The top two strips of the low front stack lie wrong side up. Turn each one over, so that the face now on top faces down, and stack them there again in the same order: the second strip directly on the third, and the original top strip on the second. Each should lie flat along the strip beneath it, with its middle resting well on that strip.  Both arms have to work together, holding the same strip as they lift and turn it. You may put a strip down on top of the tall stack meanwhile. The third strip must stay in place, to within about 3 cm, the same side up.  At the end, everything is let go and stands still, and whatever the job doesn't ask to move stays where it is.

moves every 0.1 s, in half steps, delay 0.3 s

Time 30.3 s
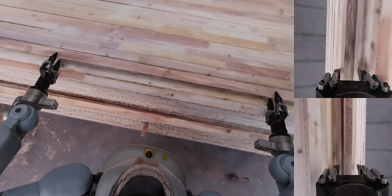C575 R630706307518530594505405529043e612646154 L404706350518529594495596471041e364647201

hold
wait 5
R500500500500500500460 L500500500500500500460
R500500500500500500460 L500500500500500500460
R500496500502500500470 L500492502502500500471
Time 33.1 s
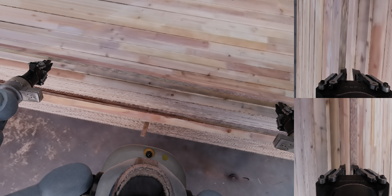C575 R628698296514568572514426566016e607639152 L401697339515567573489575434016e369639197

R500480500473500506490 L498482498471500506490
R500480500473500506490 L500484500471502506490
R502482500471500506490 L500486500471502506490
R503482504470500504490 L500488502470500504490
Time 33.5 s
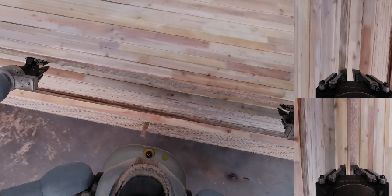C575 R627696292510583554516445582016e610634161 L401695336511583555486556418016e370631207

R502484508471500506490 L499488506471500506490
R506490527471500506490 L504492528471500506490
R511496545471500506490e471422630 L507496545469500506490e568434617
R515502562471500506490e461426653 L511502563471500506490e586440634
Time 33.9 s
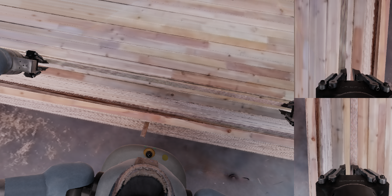C575 R627694290506594533518466592016e613626177 L400694334507594533483534408016e375622222

R516504570472500504490 L511506573473498506490
R513502553482500502490 L507506554482498504490
R511504543482502502490 L505506546482500504490
R510506541478502504490e460490618 L504508542478500504490e577494599
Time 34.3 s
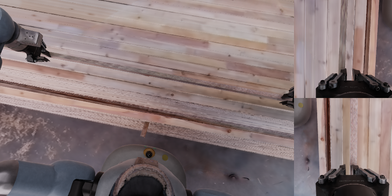C575 R629694298501599511519489598016e608613202 L402694342503599511482511402016e387612244

R509504535486500503490e460486587 L503506534487500505490e569490568
R507504517486500501490 L500508518487498505490
R504510509482500502490 L500514510480498504490
R504518509488500500490 L498520511489500504490
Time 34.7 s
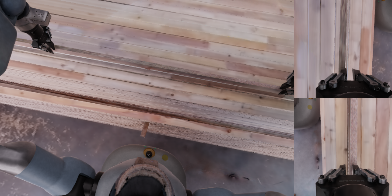C575 R630697307498600496519504598016e603611225 L404696350501600496481497402016e401610264

R501516506e464490536 L489516506497498507490
R500508502e476490515 L494510499
R504506497 L498512498
R504510499 L498512500
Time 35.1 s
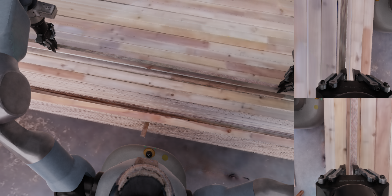C575 R630700308497599487519513597016e595610238 L404699352499599487482487403016e417608274

R502510500 L496512499e517496505
R500506500e482494512 L496506499e521494504
R502504500e478492513 L496506501
R502506500 L496508501
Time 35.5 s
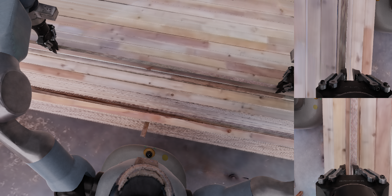C575 R631702309497599487519513597016e593609240 L404701352499599487482487402016e417608274

R502508500 L498508500
R502506500 L496504499
R502508500 L496504501e517496503
R500506500e484496509 L496502501e517496503
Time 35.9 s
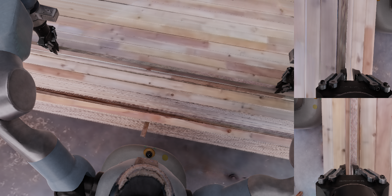C575 R631703309497599487519513597016e590608241 L404703352499599487482487402016e420608275

Re484496509 L494500501
R502504500 L496500501
L496500501
L496500501
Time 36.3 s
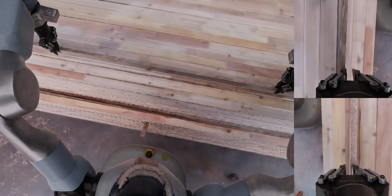C575 R631703309497599487519513597016e589608242 L404704352499599487482487402016e421608276

L496500501
L496500501
L496500501
R502504508500500500505 L498500509502500502505
R503504516 L499500515
R504504522504500499514 L500500520502500500514
R505504525 L501500524
R505502524502500502510 L504502520502500500510
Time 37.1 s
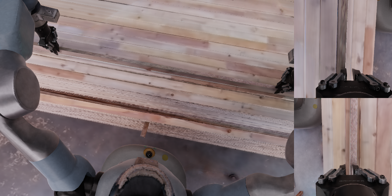C575 R631703309497599486519514597016e589608243 L404704352499599487482487402016e422608276

R502500522e489508525 L507504517
R500504512508500498513e482490502 L507508507507500496513
R502506498511500496513 L505510495511500496513
R495508487512500498518 L501510484509500496518e504474469
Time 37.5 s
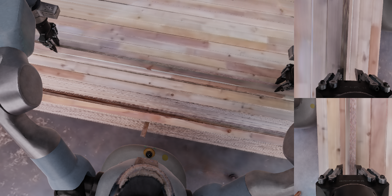C575 R632704313497599488519512597029e589609245 L404704357498599489483489402028e422609278

R496512491512500500512 L502514487509500496511e505478473
R495514493510500500513 L502516491510500498513
R497514495510500500509 L505516493510500498508
R495496495516500499508 L507500493513502495508
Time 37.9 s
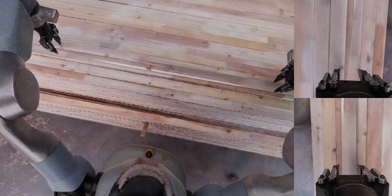C575 R632706314500600497519503598046e587606242 L404705357500600497482497402046e422607274

R496480493520502496500e485470448 L504484491517502494500
R496472493522502496505 L504476489521500494505
R494476491520500498500 L504478487519500494500
R494476491520500498500 L505480487519500494505
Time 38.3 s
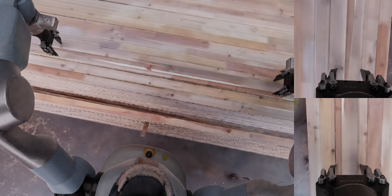C575 R632707314502600508519492598058e586603235 L404706358501600508482508402057e421603268

R495476493522500498500 L506480491519500494500e473484438
R495486493512500500500 L506490489509500496500e478492462
R495498493 L509498494
R497502496 L507504496
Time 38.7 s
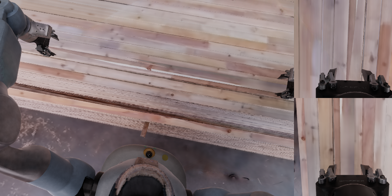C575 R632701314505597523518476595062e584598224 L404701357504597524483524405062e419598257

L506502499
L506502499
L506502499
L504502497
L502502498
hold
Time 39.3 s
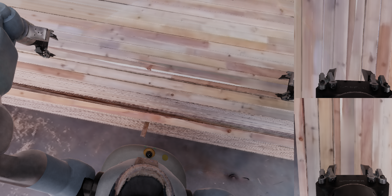C575 R632700313505596526518473595062e583596220 L404700356505596527483527405063e417597252

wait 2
R494500471 L496500470
R488498441 L491500443
R486498429 L486498429502500500500
R484502430502500500500 L486502429e481490426
R484506430e496496419 L485506427e479494427
R484508430e500502420 L490510431
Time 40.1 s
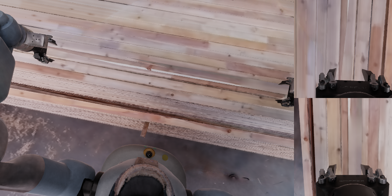C575 R630700305505596527519473594062e582595213 L403700349506596527483527405063e415595246

R483518434 L489518433
R483524434 L486524431
R483528434 L488526431
R486534440 L489534437
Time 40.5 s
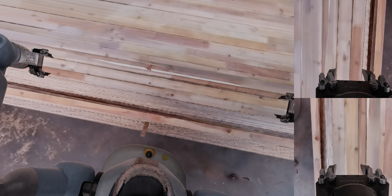C575 R628701291505596527519472594062e580594199 L400701335506596527483528406063e412594233

R487542444498500500500e505510456 L491544443e480508459
R486542450e509512462 L492542449e479510467
R490552469 L497552464498500500500
R494564479498500500500 L497564476
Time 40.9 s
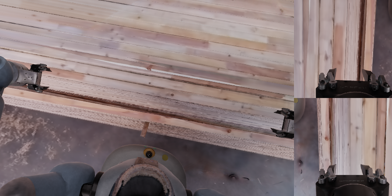C575 R625708278505596527519472594062e579595189 L398707322506596527482528406063e411594223

R492564479 L500566478
R495566485 L498568482496498499500e466516523
R498572488e547522511 L498572488e459520531
R496576489496500501500e552526514 L500574490
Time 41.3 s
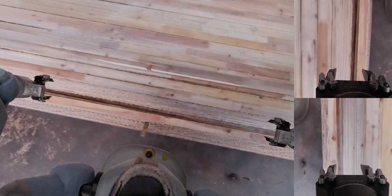C575 R624718272505596527518473594062e582597186 L397718316505596527482528406063e407596221

R495574493494500501500 L500574490496500501500
R497574495494500501500 L500576490492500502500
R497572496494500501500 L500574490492500500500
R498572498492500502500 L499574494492500502500
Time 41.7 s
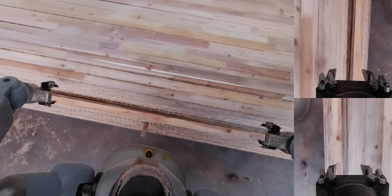C575 R624733270505597525519474595062e591601189 L397732314505596526483527405063e400600228

R500572500490498502500e558540535 L497574496492500502500
R502566502492498502500e555542530 L500566498492500502500e465536550
R503540504 L498542498e475526529
R505532503496500501500 L498532500496500501500
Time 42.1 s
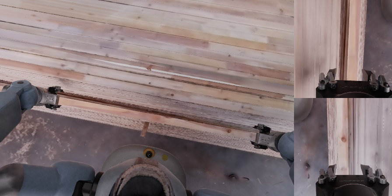C575 R623748269504598520519479596062e600606197 L397748312505598521483521404063e395604238

R507532505 L496534501496500501500
R505534503496500499500 L496534501496500501500
R505526503 L496528501
R503520504498500500500 L496522503498500502500
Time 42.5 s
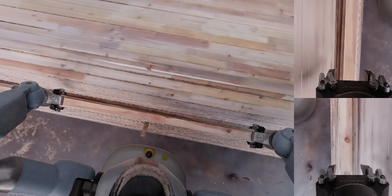C575 R623757269502599517519483597062e608612201 L397757312504598517483518403063e390610246

R505516503 L498518500
R505514503498500498500 L498514500498500500500
R504512501 L496512501
R504510501 L496510503
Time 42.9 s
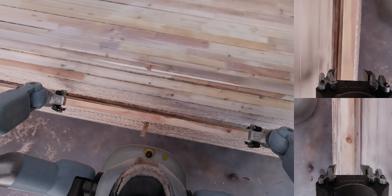C575 R623762270502599515519485597062e611615204 L397762312504599515483516403063e388613250

R505510503498500500500 L496510501498500500500
R505510503 L496510501
R505508503 L496508501
R504504501 L498506502
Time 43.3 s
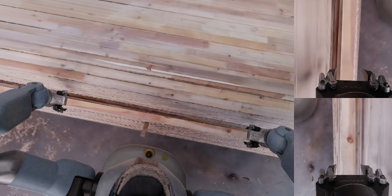C575 R623765269502599514519486597062e613617206 L397765312504599514483514403063e387614252

R505500503 L496502503
R505500503 L496500503
R505500503 L496500503
R505500503 L496500503
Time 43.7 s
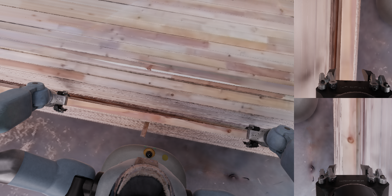C575 R623766269502599513519487597062e613618207 L397766312504599513483514402063e387615253

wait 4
R500518500496500501500 L498518500495500503500
R500532500492500502500 L500532500490500502500
R500528500492500502500 L504528499492500500500
R502522502 L500522502496500501494
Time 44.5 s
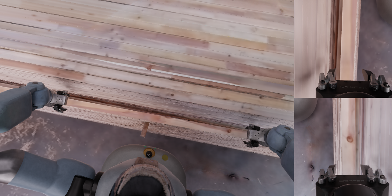C575 R623767270502599513519487597062e614619208 L396766312503599513483513402063e386616254

R500520502 L500522502498500500494
R500520500498500500500 L502522502
R500512502 L502514502
R500510502498500500495 L502510502
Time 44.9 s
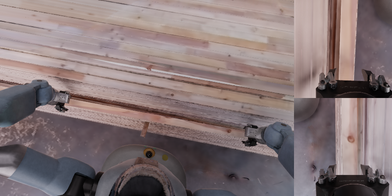C575 R623772270501600509519491598062e617623211 L396772312502600508482509402061e386620259

R500510500498500500495 L500510502
R500510500 L500510500
R500510500 L502508500
R500510500 L502510502
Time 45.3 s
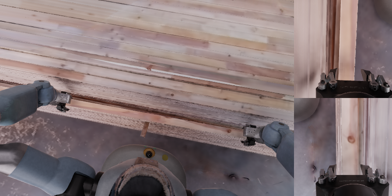C575 R623775271501600508519492598060e618625213 L397775312502600508482508402058e385622261

R500508500 L502508502
R500506500 L500506502
hold
L502502500
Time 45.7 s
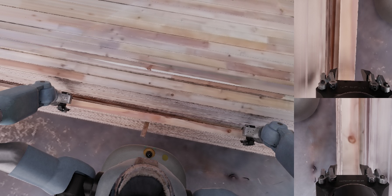C575 R623777271501600508519492598058e619626214 L397777313502600508482508402058e384623262

R500500502500500500460 L502502500500500500460
R500500500500500500460 L502502500500500500460
R500500498500500500460e505504493 L502502498500500500460
R499502494500500500461 L500502492498500500461
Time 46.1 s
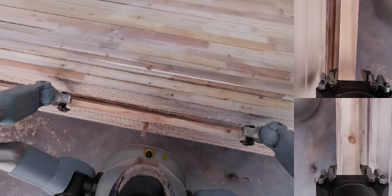C575 R623777271501600508519492598052e619627214 L396777313502600508483509402053e384624262

R499502494498500500461 L501502494498500500461
R499502494498500500461 L501502494498500500461
R499502494 L501502494
R499502496 L501502494
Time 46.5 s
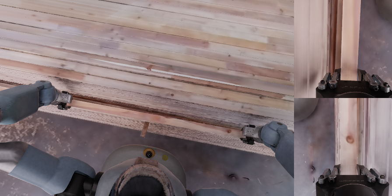C575 R624777272501600509519491598040e620627213 L397777314502600509482509402040e384624262

R499502496 L501502494
R499502496 L501502494
R499502496 L501502494
R499502496 L501502494
R499502494 L501502494
R499502496 L501502494
R499494494 L501494494
R499486494 L501486494
R500462498504500499490 L499464496504500499490
R499442506512500498490 L501442504510500498490
R500412510512500498490 L500414510510500498490
R500392510508500498490 L500394512508500498490
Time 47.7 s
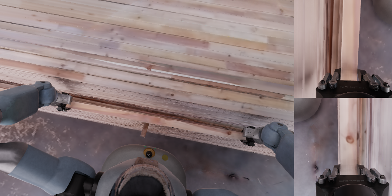C575 R623776269501600506519493598040e618625212 L396776311502600507482507402040e385622261

R501382516506500499490 L501384516508500498490
R500386512506500499490e451456430 L501384514506500499490
R501386516506498499490e455466429 L502384520e525462422
R500386520506498499490 L501384524506500501490e520470425
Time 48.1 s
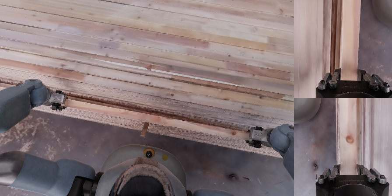C575 R623759268502599510519490598040e610614204 L396759310503599510482511402040e390611249

R504382528508500498490 L504384532508500500490
R504382530508500498490 L505382536508500500490
R506386540504498499490 L507386544504502499490
R508390549e489496486 L506390552
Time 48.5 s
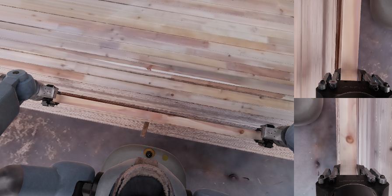C575 R623737268502599510520490598040e600606193 L396737311503599510483510402040e396603235

R513410567502498498490e509502513 L512410569502500502490e507496515
R514428579500500498490 L512426579500500502490e504502540
R516462578 L514460581
R514484569502498500490 L512486571502502500490
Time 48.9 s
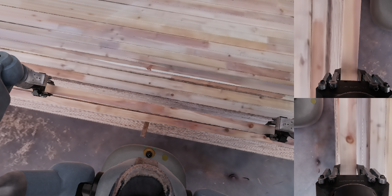C575 R624717273501600509520491598040e594603191 L397717316503600509483509402040e401599231

R513496553 L511498553
R508492539 L506494540
R504500522 L502502522
R502510512 L500510512
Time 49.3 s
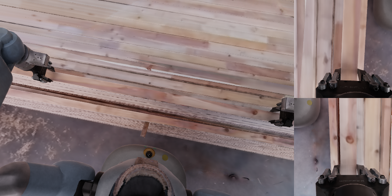C575 R626712285501600506520493598040e597603201 L399711329502600507482507402040e402600240

R502510508e515510495 L502510508
R501506506e513510495 L501508506
R502504508 L500506508
R500502508 L500506508
